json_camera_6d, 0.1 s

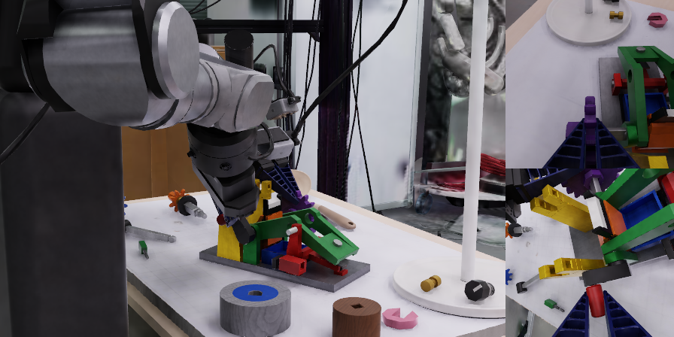R -38 72 1086, 5 55 84, 53 69 -49, 17. L 72 48 1198, 64 69 -34, -59 16 -79, 11. Camera 385, 0 -98 -21
{"right": {"position": [-0.038, 0.072, 1.086], "rotation": [0.844, -0.472, 0.256, 0.535, 0.692, -0.485], "gripper": 0.017}, "left": {"position": [0.072, 0.048, 1.198], "rotation": [0.493, -0.703, -0.513, -0.592, 0.162, -0.790], "gripper": 0.011}}

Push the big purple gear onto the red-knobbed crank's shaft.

{"right": {"position": [-0.039, 0.072, 1.086], "rotation": [0.844, -0.473, 0.255, 0.534, 0.693, -0.484], "gripper": 0.000}, "left": {"position": [0.079, 0.042, 1.212], "rotation": [0.497, -0.685, -0.533, -0.585, 0.190, -0.789], "gripper": 0.000}}
